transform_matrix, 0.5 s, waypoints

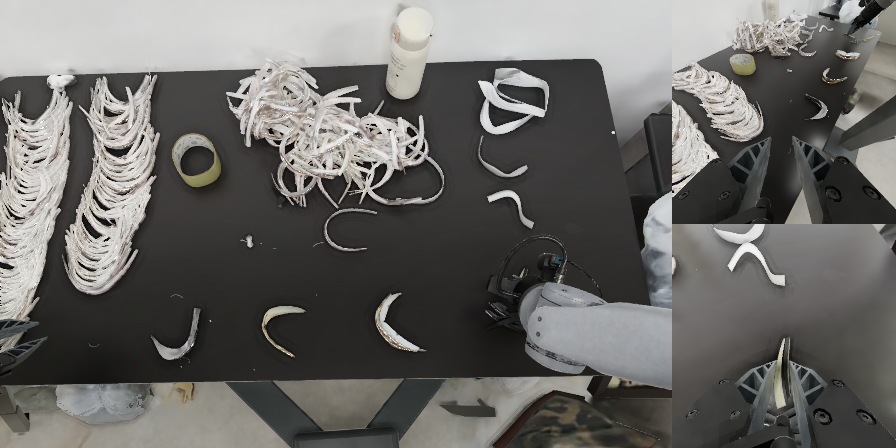R 352 -307 17, 41 -16 -90, -36 -93 0, 14. L 296 448 138, 41 -58 -71, -82 -58 0, 25. Camera 165 22 925, 33 -2 -94, -6 -100 0
right matrix: 0.840 -0.359 0.406 0.352 -0.322 -0.933 -0.158 -0.307 0.436 0.002 -0.900 0.017; gripper: 0.014
left matrix: 0.409 -0.817 0.406 0.296 -0.578 -0.576 -0.577 0.448 0.706 0.001 -0.708 0.138; gripper: 0.025

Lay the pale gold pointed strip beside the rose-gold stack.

right matrix: 0.836 -0.361 0.413 0.353 -0.326 -0.932 -0.156 -0.307 0.441 -0.004 -0.897 0.073; gripper: 0.000
left matrix: 0.409 -0.817 0.406 0.296 -0.579 -0.576 -0.577 0.448 0.705 0.001 -0.709 0.138
